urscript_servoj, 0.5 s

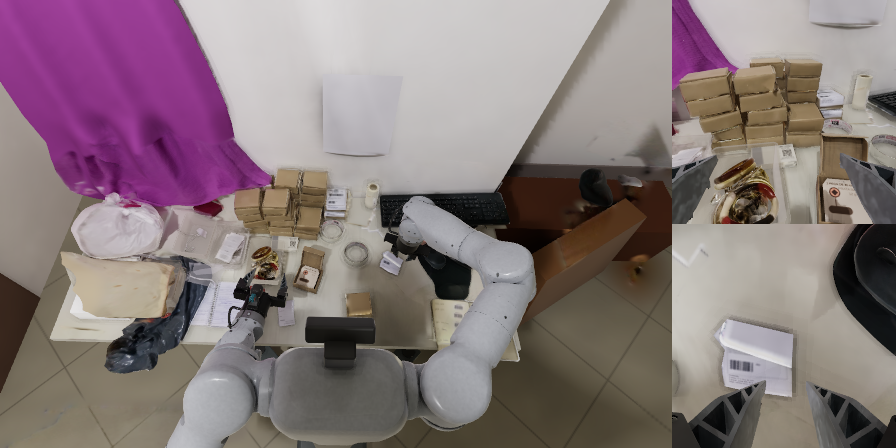R joints -3 -53 -28 -74 169 29 -56, 472 -211 65, 0 0 -100, -37 -93 0, 27. L joints 138 -64 -90 -135 -19 11 9, 350 193 174, 94 -14 -30, -16 -99 -2, 83. Camera -127 17 1237, 52 -1 -85, 2 -100 2
servoj([-0.0452, -0.9167, -0.4954, -1.2854, 2.9560, 0.5007, -0.9778]) # right
rq_move(173) # right
servoj([2.4142, -1.1102, -1.5769, -2.3570, -0.3338, 0.1983, 0.1591]) # left
rq_move(0) # left

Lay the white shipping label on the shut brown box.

servoj([-0.1648, -0.9256, -0.4034, -1.2297, 2.8870, 0.4894, -0.9784]) # right
rq_move(175) # right
